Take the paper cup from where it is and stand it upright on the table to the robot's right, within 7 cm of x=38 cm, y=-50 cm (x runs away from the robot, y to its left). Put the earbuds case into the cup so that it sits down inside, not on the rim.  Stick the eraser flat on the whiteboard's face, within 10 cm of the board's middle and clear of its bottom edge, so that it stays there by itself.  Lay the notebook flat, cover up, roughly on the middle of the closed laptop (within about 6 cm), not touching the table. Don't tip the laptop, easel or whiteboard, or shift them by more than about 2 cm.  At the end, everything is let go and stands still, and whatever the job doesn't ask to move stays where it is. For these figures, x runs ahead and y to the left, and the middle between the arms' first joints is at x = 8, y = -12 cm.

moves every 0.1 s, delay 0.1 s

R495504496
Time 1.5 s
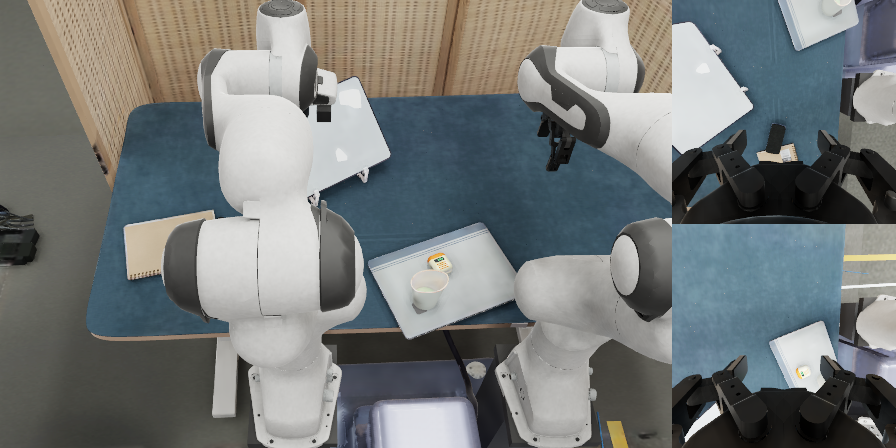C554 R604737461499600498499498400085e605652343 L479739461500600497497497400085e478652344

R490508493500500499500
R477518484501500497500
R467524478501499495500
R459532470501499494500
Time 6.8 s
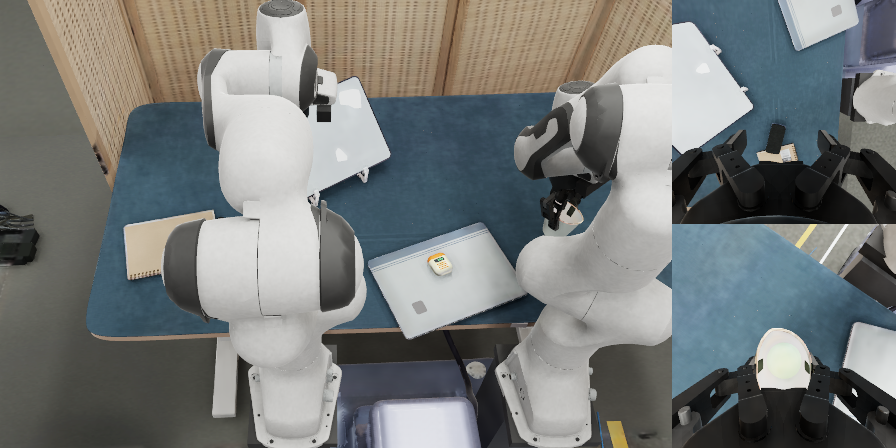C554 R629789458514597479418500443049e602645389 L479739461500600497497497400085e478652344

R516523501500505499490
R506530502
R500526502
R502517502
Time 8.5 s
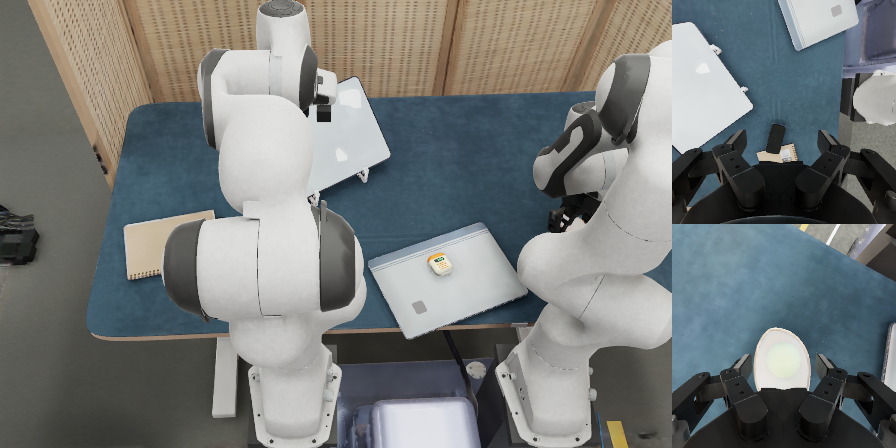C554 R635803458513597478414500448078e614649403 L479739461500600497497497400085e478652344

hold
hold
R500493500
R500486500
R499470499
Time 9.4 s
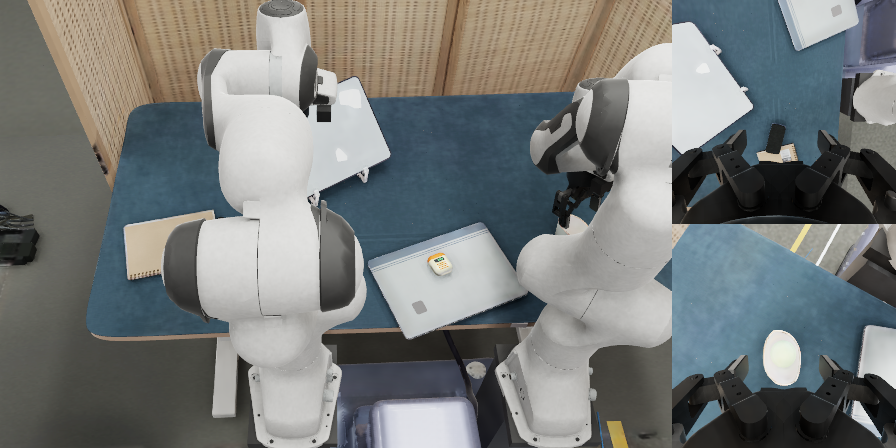C554 R633787458514597478414500448082e603645388 L479739461500600497497497400085e478652344

R449500493497503499500
R440506492497504498500
R439506491496504498500
R439505492496503498500
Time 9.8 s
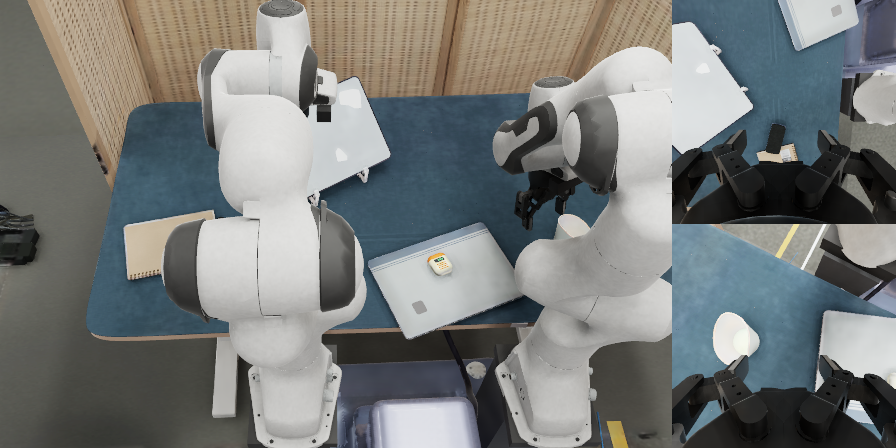C554 R611787455515595473412500452082e598645386 L479739461500600497497497400085e478652344

R438506493496504498500
R438506493497504498495
R439505493496504499495
R441505493496504499500
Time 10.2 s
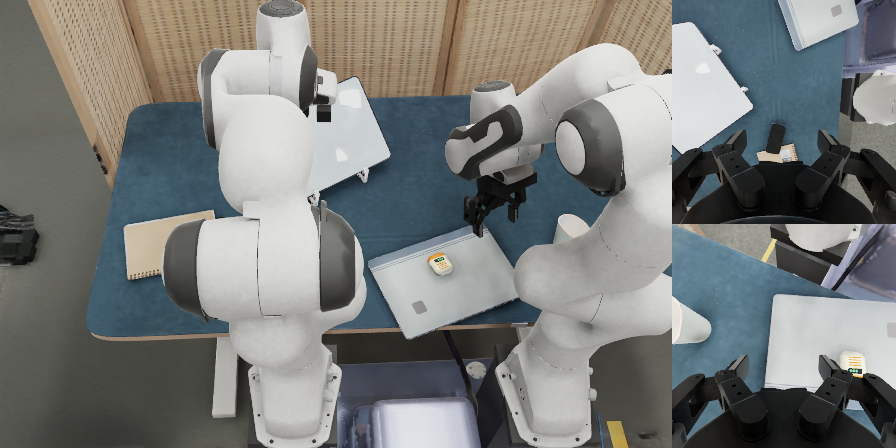C554 R585789452516593467410500456079e596646391 L479739461500600497497497400085e478652344

R441505494496504499500
R449509494497503498500
R457511494497503498500
R476519496
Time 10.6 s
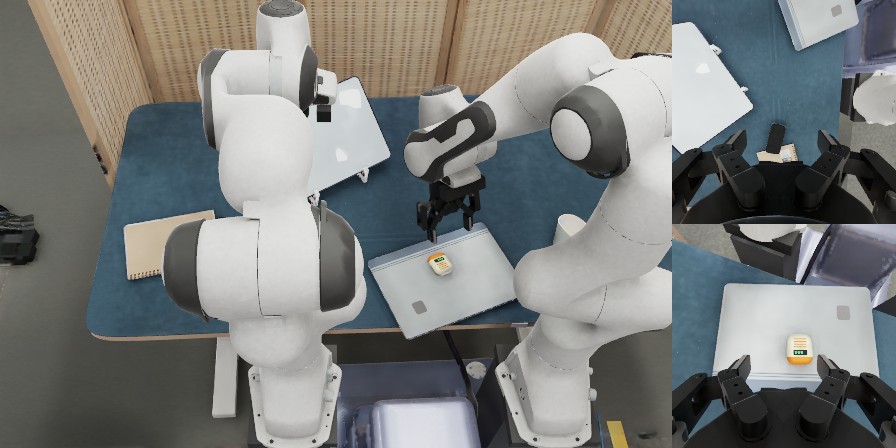C554 R562792449516591462408500461077e595648401 L479739461500600497497497400085e478652344

R489525498
R499522499
R500514500
R500504502
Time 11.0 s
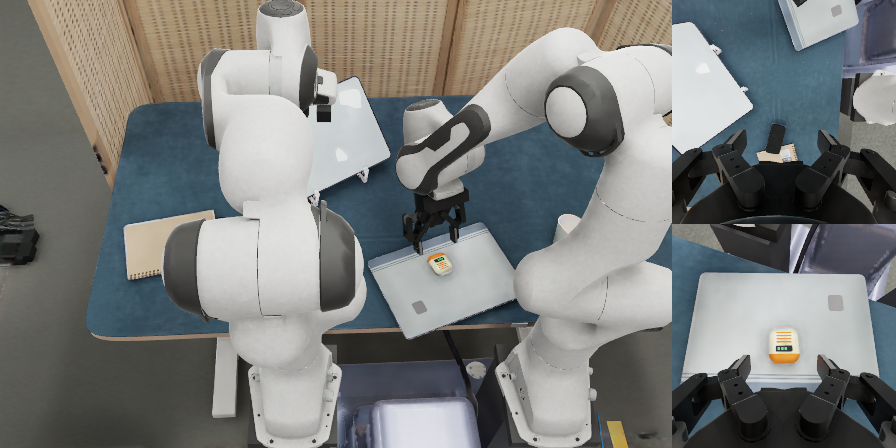C554 R557800447516590460408500462077e596652412 L479739461500600497497497400085e478652344

hold
hold
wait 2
R500505498500500500493
R501509496500499500493
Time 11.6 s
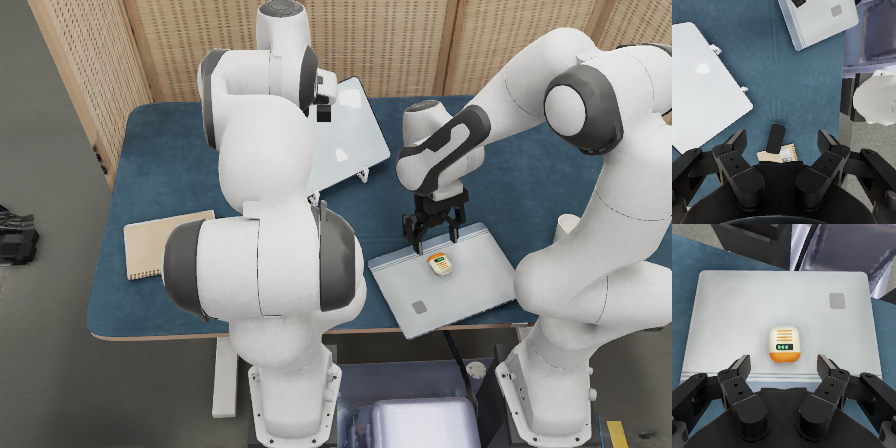C554 R557801448516591461408500462077e596653414 L479739461500600497497497400085e478652344

R502514495500499500494
R502516496
R501513498500500500460
R501509499500500500460
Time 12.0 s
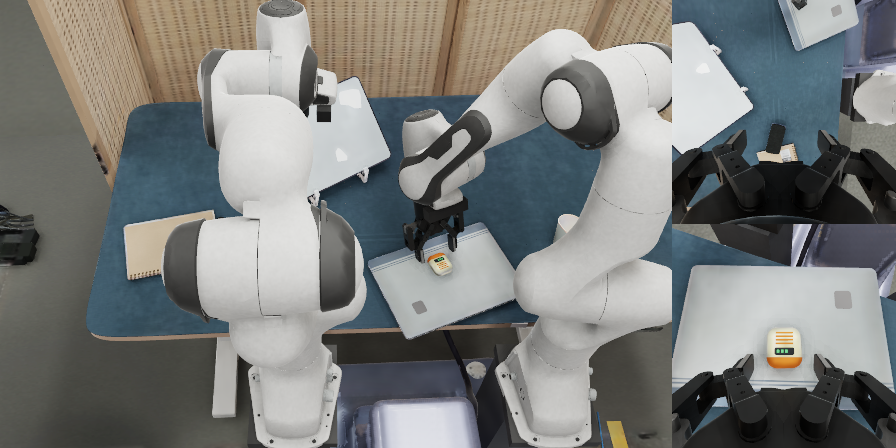C554 R558806446517590461408500461070e596655417 L479739461500600497497497400085e478652344

R500503500500500500460
R500500500500500500460e495499497
R500499500500500500460e495499496
R500499500500500500460
